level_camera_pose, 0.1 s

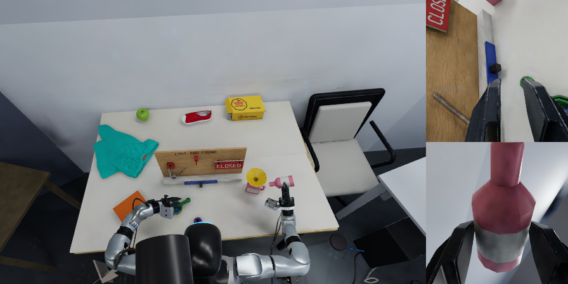R 298 950 407, -11 -57 81, -28 -77 -57, 47. L -160 1052 365, 80 46 39, -5 70 -71, 19. Camera 1177, -1 84 55, 100 1 0
R575738352489443581472423443047 L460763341580546539495570429019

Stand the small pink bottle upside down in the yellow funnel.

R572737353477445580455432441034 L460763341580546539495570429020
